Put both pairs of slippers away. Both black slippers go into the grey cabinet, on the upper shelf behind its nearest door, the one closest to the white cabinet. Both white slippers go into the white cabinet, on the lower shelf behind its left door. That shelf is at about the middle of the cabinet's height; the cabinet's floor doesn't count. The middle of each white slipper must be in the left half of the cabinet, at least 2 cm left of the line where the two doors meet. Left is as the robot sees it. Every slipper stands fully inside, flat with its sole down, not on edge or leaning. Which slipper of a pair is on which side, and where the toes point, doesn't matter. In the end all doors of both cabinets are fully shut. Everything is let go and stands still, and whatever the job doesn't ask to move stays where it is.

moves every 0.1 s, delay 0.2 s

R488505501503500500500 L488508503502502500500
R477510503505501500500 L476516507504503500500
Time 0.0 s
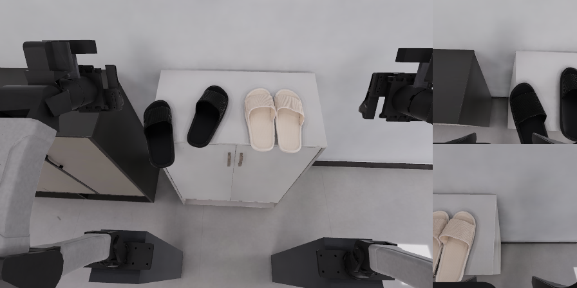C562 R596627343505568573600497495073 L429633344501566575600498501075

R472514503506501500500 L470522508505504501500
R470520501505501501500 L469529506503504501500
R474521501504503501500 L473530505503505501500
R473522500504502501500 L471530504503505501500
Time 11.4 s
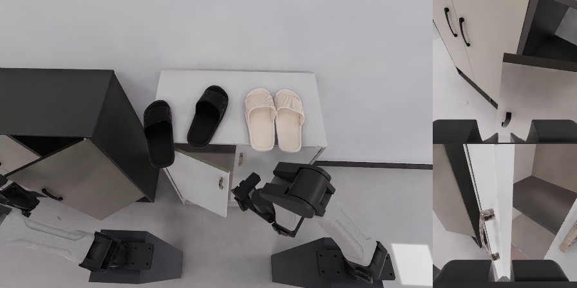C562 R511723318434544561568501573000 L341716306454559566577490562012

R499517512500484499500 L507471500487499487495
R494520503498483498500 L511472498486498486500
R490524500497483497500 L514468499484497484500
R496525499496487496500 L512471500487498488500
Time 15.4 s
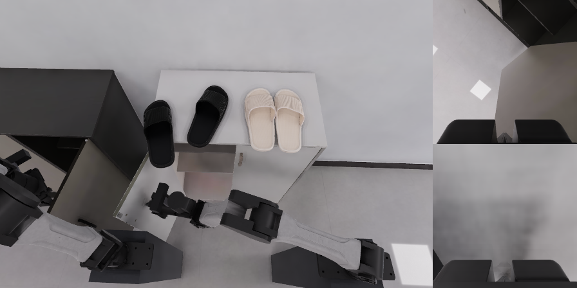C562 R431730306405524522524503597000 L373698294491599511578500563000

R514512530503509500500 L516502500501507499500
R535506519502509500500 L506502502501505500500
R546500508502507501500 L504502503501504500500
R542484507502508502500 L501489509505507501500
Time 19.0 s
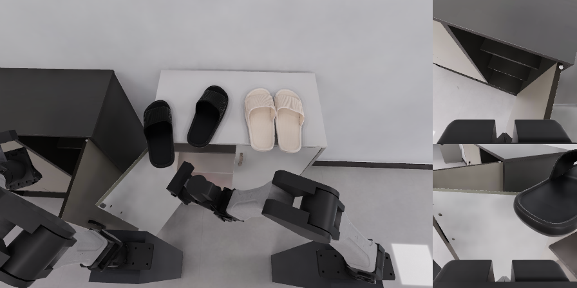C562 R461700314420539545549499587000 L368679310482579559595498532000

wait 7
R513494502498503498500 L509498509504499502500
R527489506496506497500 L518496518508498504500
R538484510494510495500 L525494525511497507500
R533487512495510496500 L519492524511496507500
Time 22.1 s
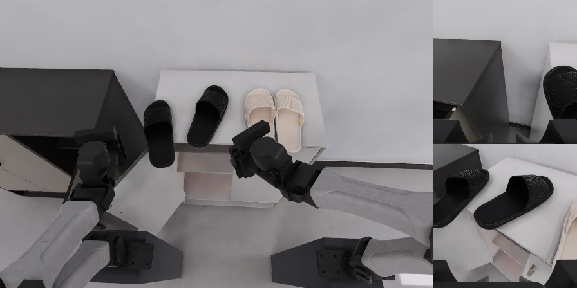C562 R513667326451556567582505557045 L420678338478535591597506521032

R538498502495508494510 L523491509515495502500
R538498501494508494511 L524491508516496502500
R542495502494509494507 L533497506515498503500
R533496501495508495500 L524495504513498502500
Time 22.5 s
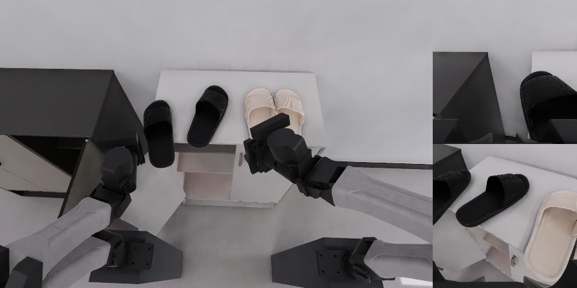C562 R523662328457558569586504550051 L431679341480526594598508519032

R532493501495508496510 L509488504512496500500
R533490502495508496511 L497482504511495498500
R538484504495509497507 L495486503508495498500
R529485505497507498500 L496493501504497499500
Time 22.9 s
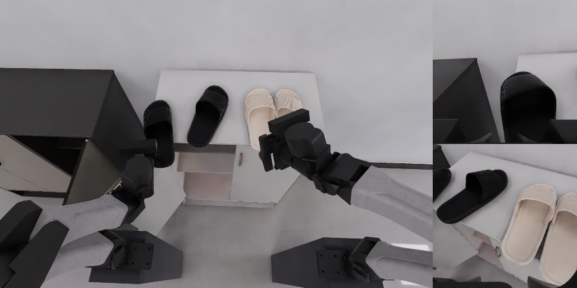C562 R535659328465562570591503542062 L441682342483518597598511516032

R527484503497506498504 L496498500
R529486502496506497500 L496500500
R535484503496507497500 L498500500
R528486503497506498500
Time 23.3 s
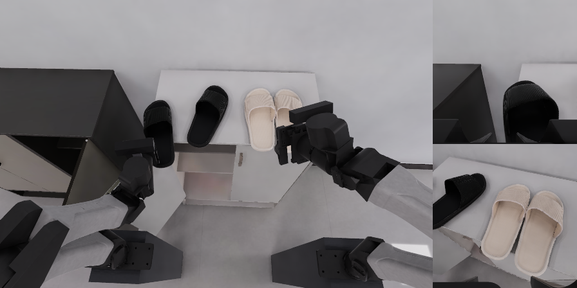C562 R547653330475564572595503531071 L440678343480512597598507519032

R527484503497505498500
R527484503497505498500
R533481505497507498500
R527484504498505498500
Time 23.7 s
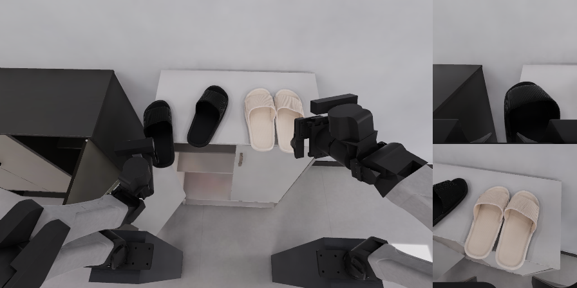C562 R557647331483565574598502521073 L440678343479512597598507520032

R527484502498505498500
R529485501496505498500
R533484501496506498500
R527486501497505498500
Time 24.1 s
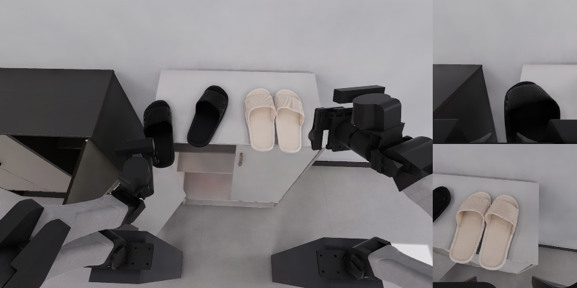C562 R568641333491566575599502511073 L440678343479512597598507520032

R521488500497503498500
R518491500496502498500
R517491501497501498500
R515492503497502498500
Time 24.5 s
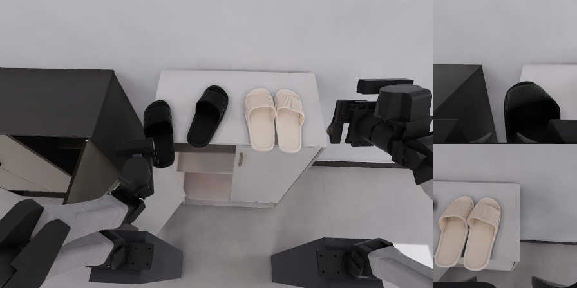C562 R578636333498567575600501501073 L440678343479512597598508520032

R511496503497500499500
R508497503497500499500
R507499504
R505499504497499499500
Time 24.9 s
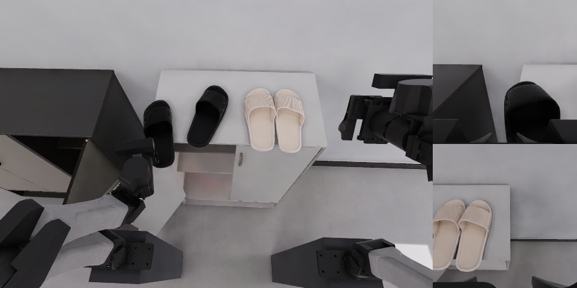C562 R584633333502567574600500497073 L440678343479512597598508520032

R505498505498499499500
R505498506498500499500
R504499506
R501501506
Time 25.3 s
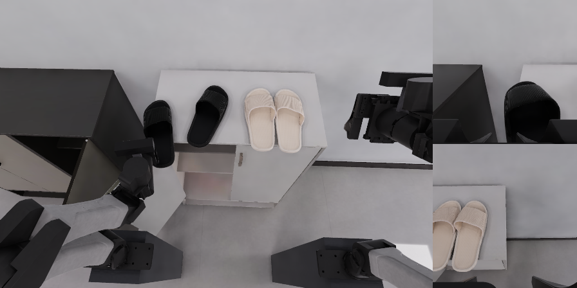C562 R586631333504567574600500495073 L440678343479512597598508520032

R500502506497498499500
R499503505497498499500
R498502506498498500500
R498502506
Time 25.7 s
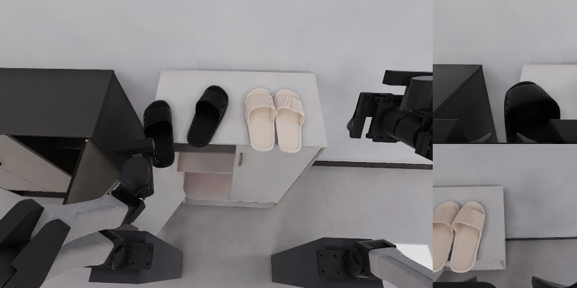C562 R587631333505567574600499494073 L440678343479512597598508520032

R499502505
R499501503
R499499502
R499498501
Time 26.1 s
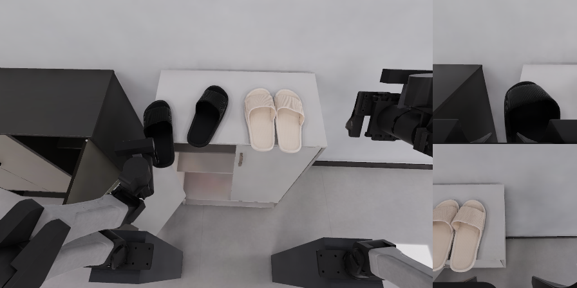C562 R587632334504569572600499495073 L440678343479512597598508520032

hold
hold
hold
L500501509501501500500
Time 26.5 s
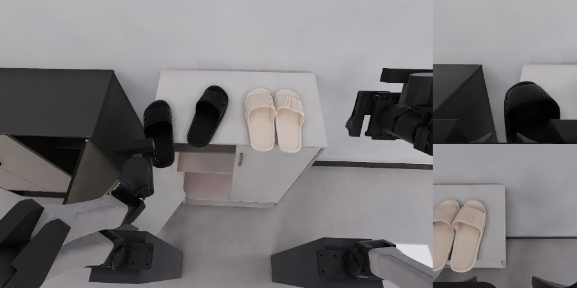C562 R587631334504569573600499495073 L440678343479512597598508520032

L500502518502502499500
L498504525503502499500
L499497530505502498500
L501488531507502497500
L502486530507503497500
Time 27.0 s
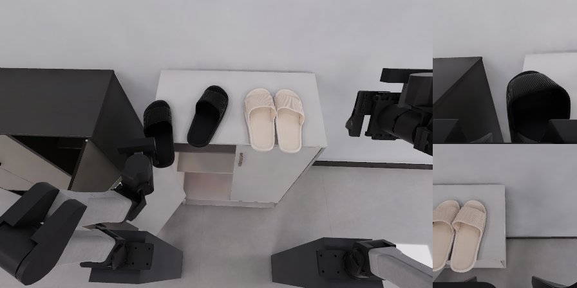C562 R587631334504569573600499495073 L437685345478517596597511520032

L503488526506503498500
L502490525505502498500
L502490521505502499500
L501491518504501499500
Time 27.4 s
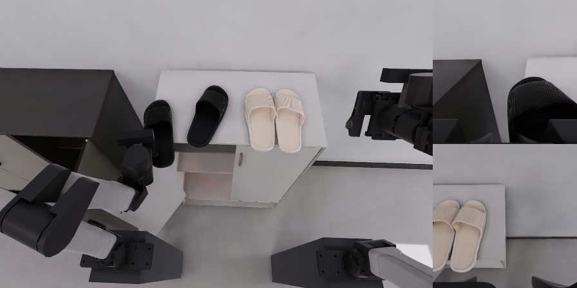C562 R587631334504569573600499495073 L436685352478516596597510521031

L502492513504501499468
L502491510503501499468
L502491508504501499482
L500492506
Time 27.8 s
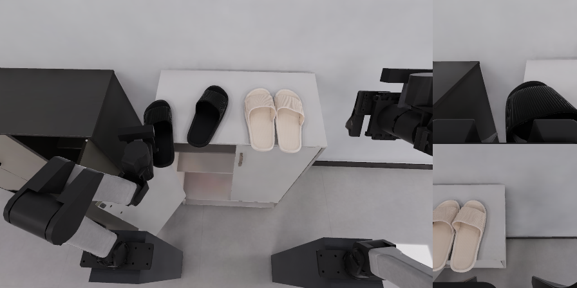C562 R587631334504569573600499495073 L437685356479515597598509520011

L500492506503500500500
L500492506503499500500
L500492506
L500492505
L498493502500499500497
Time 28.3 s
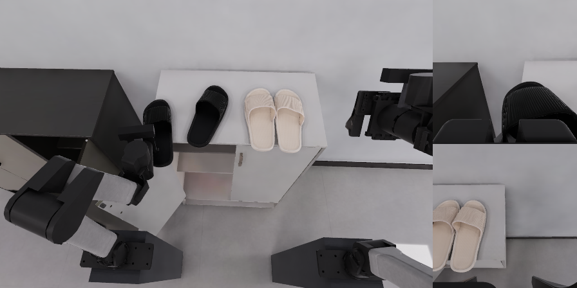C562 R587631334504569573600499495073 L437685356480515597598509519003

L498495498497499501497
L496485497495500502497
L495476495494500502497
L492454498499500500497
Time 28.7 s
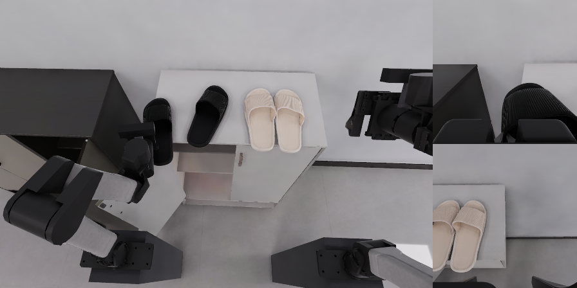C562 R587631334504568573600499495073 L437683357480515597598509519003

L492438503505500498497
L495449503505501497497
L499469502503501498497
L502492499
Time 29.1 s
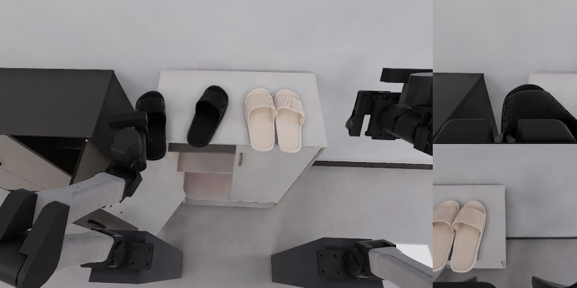C562 R587631334504568573600499495073 L434669358478513597597510521003

L503503497497502499497
L503499498
L503494500
L503492500503501498498
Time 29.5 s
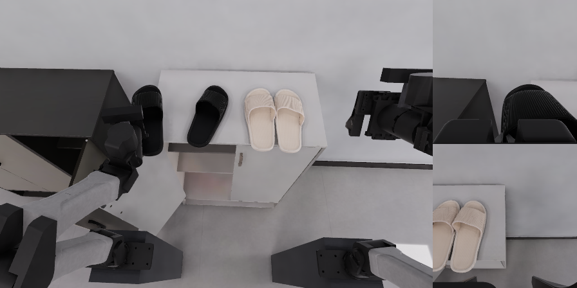C562 R587631334504568573600499495073 L433666358478514597597510520003

L502490500503500498498
L502490500503500498497
L502491500503500498498
L502492501503500498498
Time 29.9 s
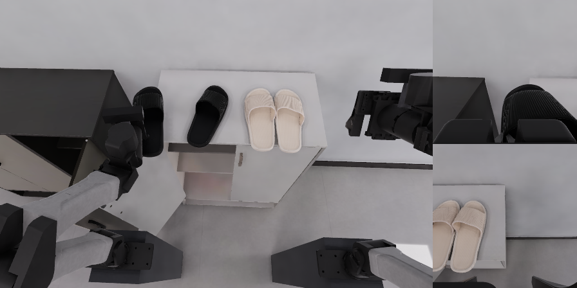C562 R587631334504568573600499495073 L433667358479515597598511519003

L502494501
L501496501
L501496502
L501497502
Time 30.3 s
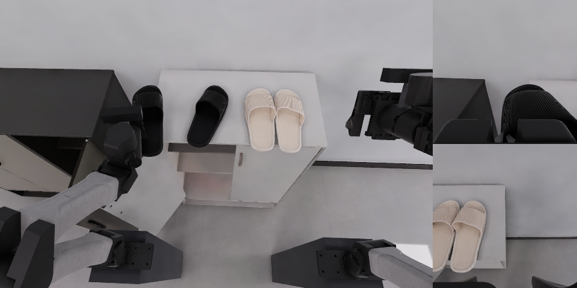C562 R587631334504568573600499495073 L433666358479514597598510520003

L500497501
L500499501
hold
hold
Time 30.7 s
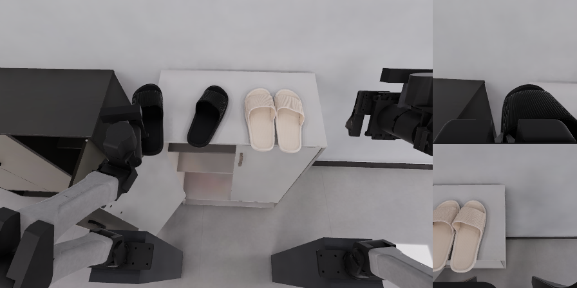C562 R587631334504568573600499495073 L434665358479513597598508520003

L487505494499505499498
L474509489498510499498
L472512486497511499498
L473520481495511500498
L479526481493513500498
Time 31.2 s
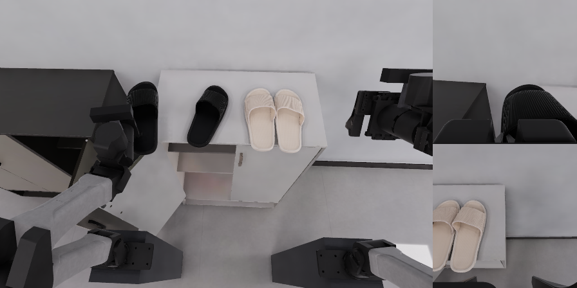C562 R587631334504568573600499495073 L427662358480511597598505519002

L478529478492513500498
L485526482492510501498
L487525482493510501498
L486524481493511501498
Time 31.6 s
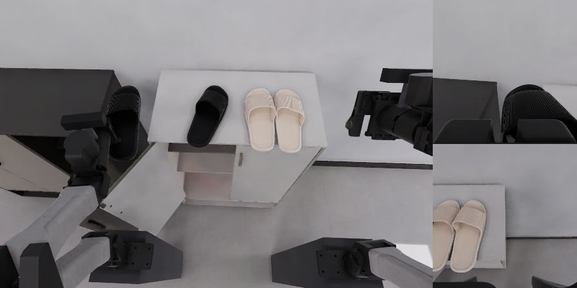C562 R587631334504568573600499495073 L416663354484511598599503516002

L475526476493510500498
L482524480494508500498
L488524480494510500498
L489524479494511499498
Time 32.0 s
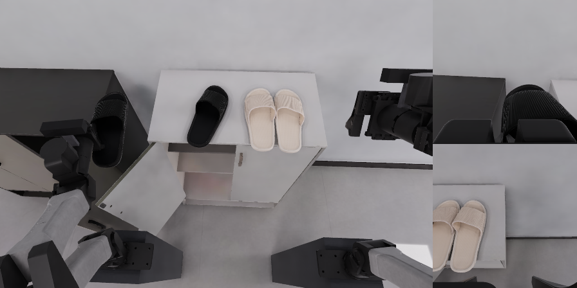C562 R587631334504568573600499495073 L403665349485512598599503515002

L480525475494510499498
L485525479494508499498
L489527481494510498498
L488525480495510497498
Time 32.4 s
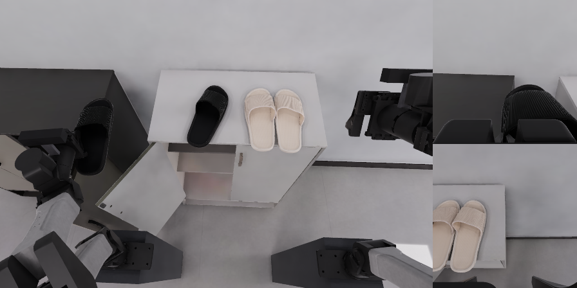C562 R587631334504568573600499495073 L393666343486512598599504513002

L479523477495509497498
L483517482497507499498
L485513485498509500498
L484513483499509500498
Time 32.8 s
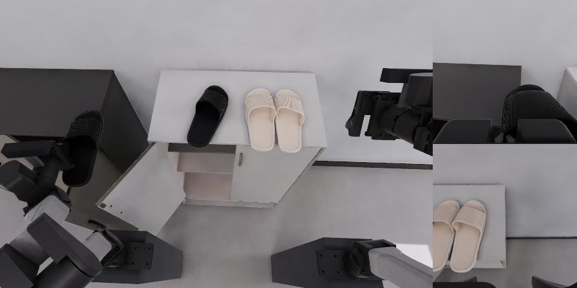C562 R587631334504568573600499495073 L384671336488516598599502512002

L477515479499508499498
L481514482499507499498
L484514484500508499498
L484516483501508499498
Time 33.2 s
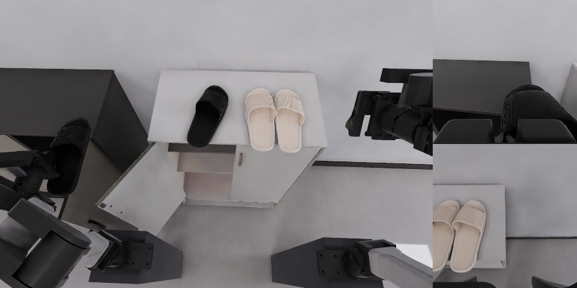C562 R587631334504568573600499495073 L374673330489517598599502511002

L479521480501508497498
L483519482501506498498
L485521486501506498498
L487526488501506497498
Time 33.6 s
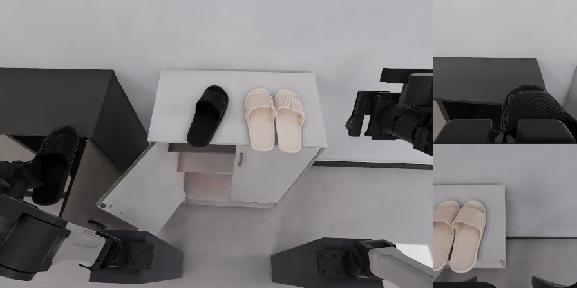C562 R587631334504568573600499495073 L363676324490516598599502510002

L482533487501505495498
L485530488501503495498
L489531497501505499498
L492534506502507502498
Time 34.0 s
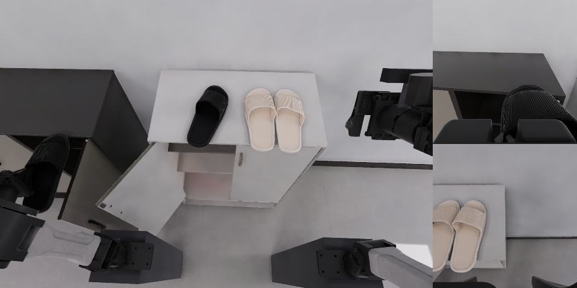C562 R587631334504568573600499495073 L355683320491516598600499510002

L491540510502508503498
L496542517502506501498
L502538525501506500498
L505534531501506499498
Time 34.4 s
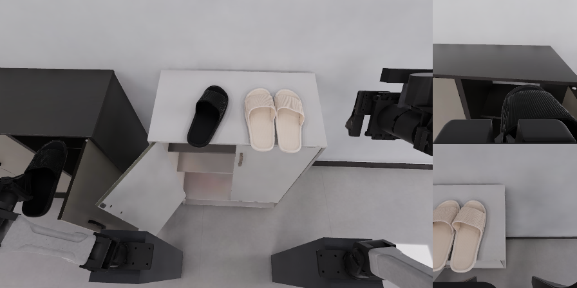C562 R587631334504568573600499495073 L348693320492515599600500508002

L505533533501504498498
L504534532500502497498
L506536532500502496498
L507528524500501496498
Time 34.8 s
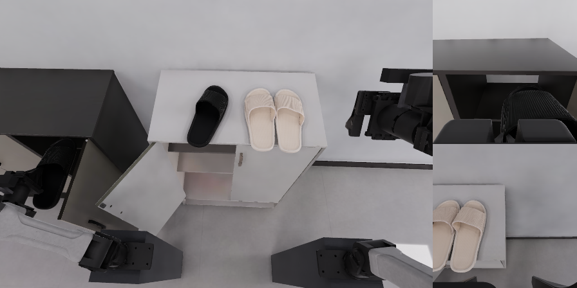C562 R587631334504568573600499495073 L348703330498514599600501502002

L507528524500501496498
L508530524500501496498
L509536530500501495498
L512533523499501495498
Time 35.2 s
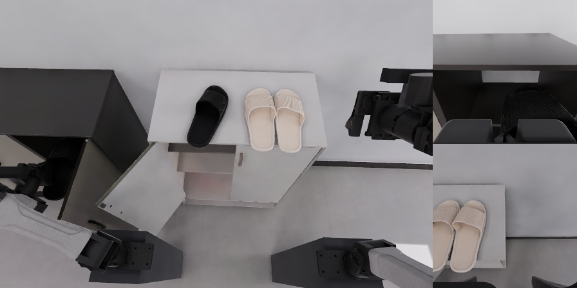C562 R587631334504568573600499495073 L349710339500514599600500500002

L514533523499501494498
L512533524499501495498
L509537529499501495498
L512533522499501495498
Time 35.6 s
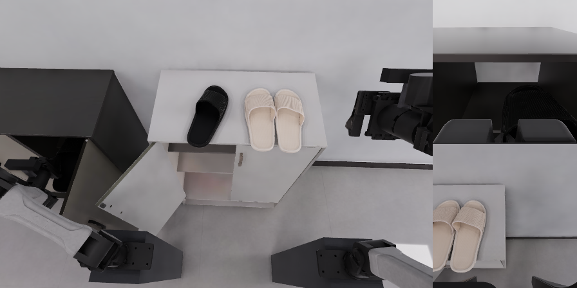C562 R587631334504568573600499495073 L350718349502512599600499498002

L514534522498501494498
L513535523498500494498
L512538528498500495498
L514535522498501494498
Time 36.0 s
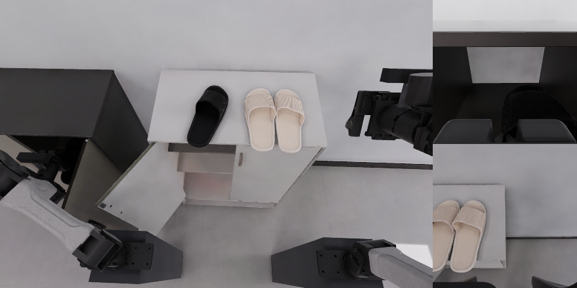C562 R587631334504568573600499495073 L351725359504511599600498496002

L516534522497501494498
L513533525497501495498
L512534531497501496498
L514532523496501495498
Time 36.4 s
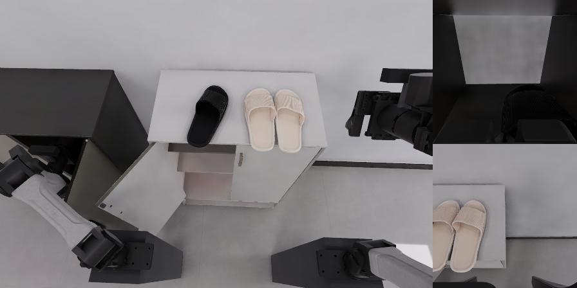C562 R587631334504568573600499495073 L353731369506510599600498494002

L517533523494501493498
L516534524493501492498
L514534529492500493498
L515532522492500493498
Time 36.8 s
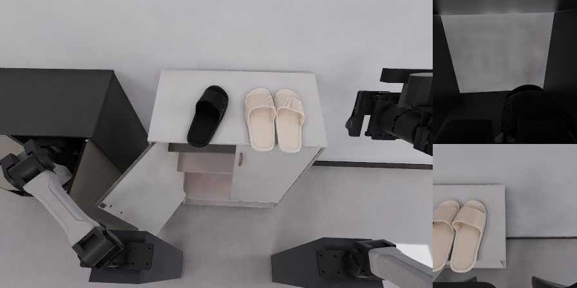C562 R587631334504568573600499495073 L354734381508507599600501492002

L516532517491500493498
L515534512491500493498
L513536509491500493498
L513535507491500494498
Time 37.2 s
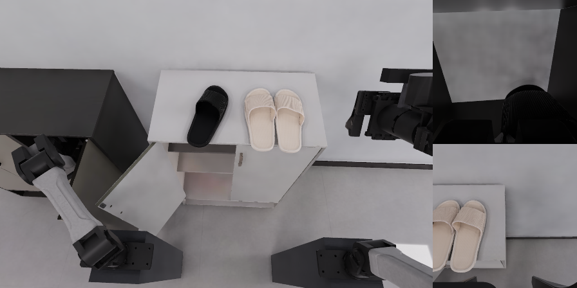C562 R587631334504568573600499495073 L355734392509508599600501491002

L514533505492500494498
L513532503492501495498
L512531501493501495498
L512530500493501495498
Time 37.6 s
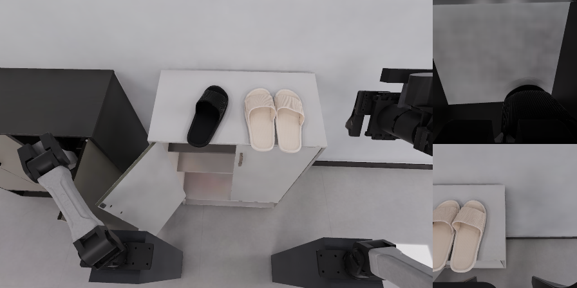C562 R587631334504568573600499495073 L356736397508509599600501492002

L512530499493500495498
L513530499493501496498
L513530498493501496498
L513529496493501496498
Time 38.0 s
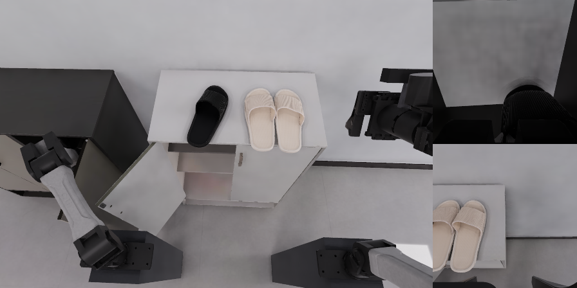C562 R587631334504568573600499495073 L356736400508510599600501492002

L512529493493501496498
L511528492493501496498
L511528491493501496498
L511527492494501496498
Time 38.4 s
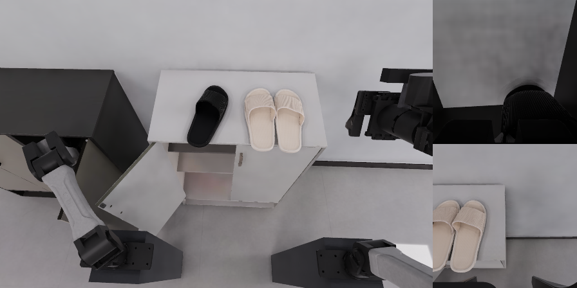C562 R587631334504568573600499495073 L357737401508510599600500492002

L510525492494501497498
L508519494496501498498
L505509497
hold
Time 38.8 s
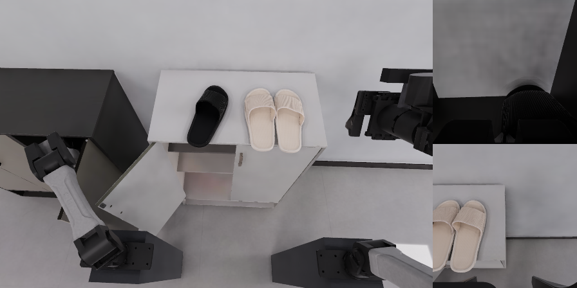C562 R587631334504568573600499495073 L359742399509514599600497491002

L500497500
L499497500
L499497500
L500497500
L499497500
L499497500
L499496500
L499496500
L499496501
L498495501
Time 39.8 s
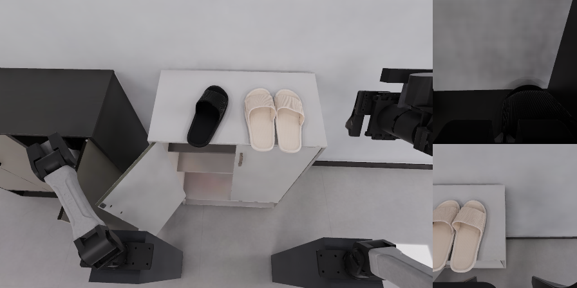C562 R587631334504568573600499495073 L360745398510516598600496491002

L498495502
L498496502
L499496501
L499497501
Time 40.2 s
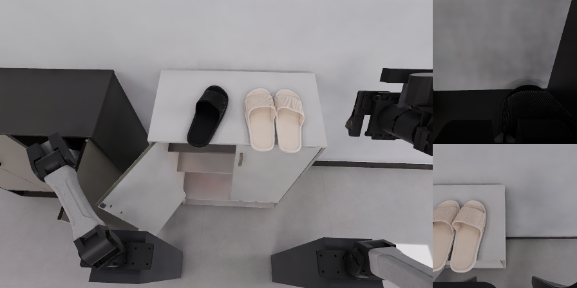C562 R587631334504568573600499495073 L360745398510516598600496491002

L500499500500498498498
L500502498500497496498
L500502498500497496521
L500502498499497496521
L500503498499497497519
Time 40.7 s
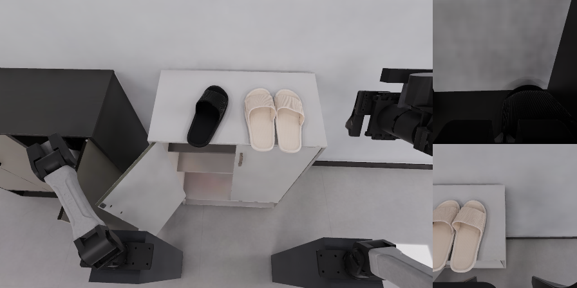C562 R587631334504568573600499495073 L360744398509515598600496491003

L500506497497498497500
L501508497497498496500
L501509496496498496500
L501509496496498496500
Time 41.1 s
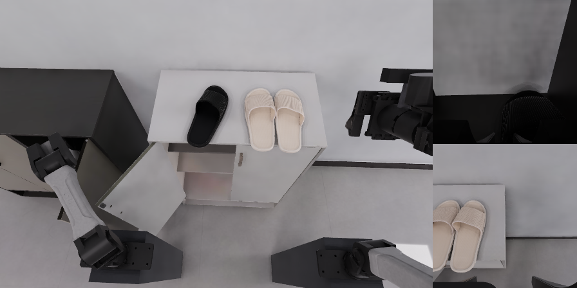C562 R587631334504568573600499495073 L360743399509513599600497491024

L501506493497499497500
L500502490498500499500
L500497485
L499490484502501501500
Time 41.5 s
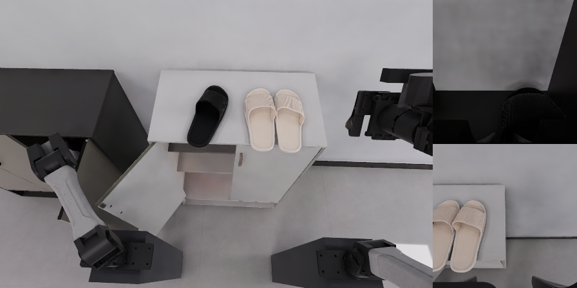C562 R587631334504568573600499495073 L361745397508515599600494493024

L499485476503502502500
L499482470504502503500
L499481464504504503500
L498480462504506504500
